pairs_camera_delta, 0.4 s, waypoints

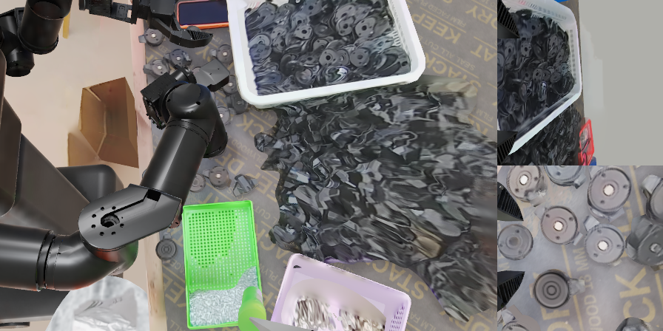R -139 -53 1141, 0 35 94, 66 70 -26, 56. L -55 -294 1034, 96 16 22, -7 93 -36, 94. Camera 1071, 0 -36 -93

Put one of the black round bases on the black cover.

R: position x=-6 y=+1 z=+4 rotation rx=+0.0 ry=-0.2 rz=-0.1 grip=+1
